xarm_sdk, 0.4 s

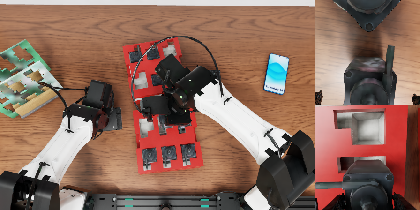R 254 -5 143, -3 25 -97, 99 11 0, 42. L 260 201 69, 24 2 -97, 10 -100 0, 75. Camera 31 31 903, 32 0 -95, -1 -100 0
right.set_servo_cartesian([254.0, -4.6, 143.2, -180.0, -14.7, 96.2])
right.set_gripper_position(374)
left.set_servo_cartesian([260.3, 201.4, 69.5, 179.9, -14.0, 5.6])
left.set_gripper_position(670)

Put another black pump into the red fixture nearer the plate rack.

right.set_servo_cartesian([256.7, -3.8, 134.7, -179.3, -13.3, 95.1])
right.set_gripper_position(0)
left.set_servo_cartesian([262.3, 200.4, 66.5, 180.5, -13.8, 4.8])
left.set_gripper_position(674)
